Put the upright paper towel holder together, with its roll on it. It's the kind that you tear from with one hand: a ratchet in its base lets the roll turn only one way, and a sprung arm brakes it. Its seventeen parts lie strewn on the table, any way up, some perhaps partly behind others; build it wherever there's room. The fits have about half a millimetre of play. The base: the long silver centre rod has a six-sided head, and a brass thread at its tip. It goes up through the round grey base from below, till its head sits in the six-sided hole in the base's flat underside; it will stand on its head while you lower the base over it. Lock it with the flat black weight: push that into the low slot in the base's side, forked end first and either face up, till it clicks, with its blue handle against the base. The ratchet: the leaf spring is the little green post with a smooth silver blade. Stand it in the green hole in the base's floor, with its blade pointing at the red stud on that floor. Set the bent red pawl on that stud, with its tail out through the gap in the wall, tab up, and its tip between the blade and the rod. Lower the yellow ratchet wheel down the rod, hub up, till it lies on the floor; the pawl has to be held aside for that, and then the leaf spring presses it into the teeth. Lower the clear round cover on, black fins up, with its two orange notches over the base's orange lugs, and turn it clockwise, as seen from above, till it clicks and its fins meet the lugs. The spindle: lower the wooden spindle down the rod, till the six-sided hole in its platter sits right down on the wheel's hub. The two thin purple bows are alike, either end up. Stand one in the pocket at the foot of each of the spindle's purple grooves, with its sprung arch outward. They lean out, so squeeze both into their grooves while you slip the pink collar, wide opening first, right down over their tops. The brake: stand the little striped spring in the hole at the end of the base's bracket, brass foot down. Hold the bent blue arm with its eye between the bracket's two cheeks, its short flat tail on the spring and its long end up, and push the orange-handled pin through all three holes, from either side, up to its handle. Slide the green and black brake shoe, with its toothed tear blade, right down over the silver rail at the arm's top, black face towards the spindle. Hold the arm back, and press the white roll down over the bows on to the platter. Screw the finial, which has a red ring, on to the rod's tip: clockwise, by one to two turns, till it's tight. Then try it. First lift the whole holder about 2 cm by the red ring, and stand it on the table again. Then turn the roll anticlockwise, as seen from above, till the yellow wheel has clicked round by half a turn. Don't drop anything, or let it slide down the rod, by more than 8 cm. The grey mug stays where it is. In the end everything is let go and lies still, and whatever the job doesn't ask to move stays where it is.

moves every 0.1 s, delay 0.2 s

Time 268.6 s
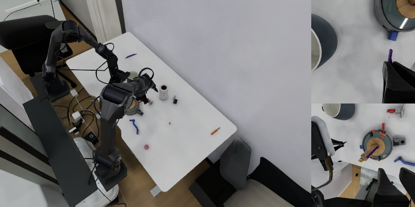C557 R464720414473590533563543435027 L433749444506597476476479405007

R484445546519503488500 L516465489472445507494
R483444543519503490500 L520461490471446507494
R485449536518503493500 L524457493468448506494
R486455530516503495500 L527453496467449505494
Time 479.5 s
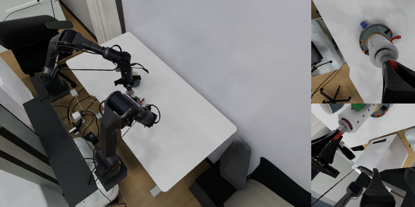C557 R453721389441557557477556420039 L457724423500600501595500532008

R536546527476510504500
R537549527475511503500
R536550526476512501500
R536551525477513500500
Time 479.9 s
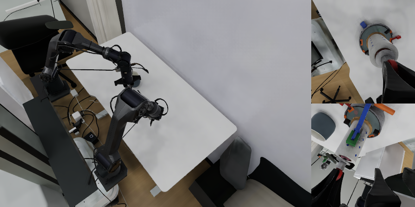C557 R463736397442567546467533411038 L457724423500600501595500532008

R534552524478514499500
R533552523479515498500
R529545520483514497500
R525538517486512497500
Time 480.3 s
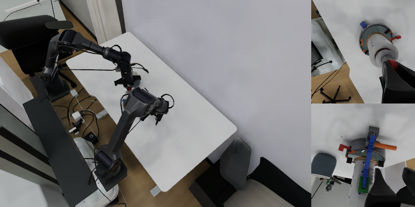C557 R474754405448577536455511412038 L457724423500600501595500532008

R516522511492507497500
R509509506497504498500
R505501503
R505499503
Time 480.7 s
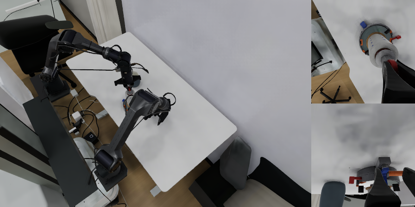C557 R479764408452582531446500416038 L457724423500600501595500532008

R504499503
R504499504
R504499503
R503499503
R502499502
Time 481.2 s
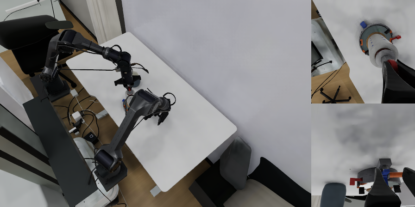C557 R479764409453583531446501416038 L457724423500600501595500532008

hold
hold
hold
hold
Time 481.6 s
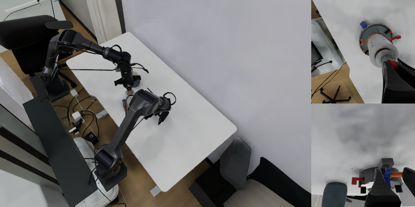C557 R480764409454583532446502416038 L457724423500600501595500532008

R497503500
R496505501
R494509502
R492510503
R493509503
R494508503
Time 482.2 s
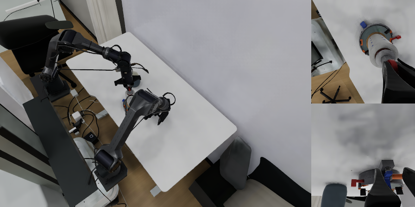C557 R478766409454583531446501416038 L457724423500600501595500532008

R495507503
R495507503
R496506504
R496506504
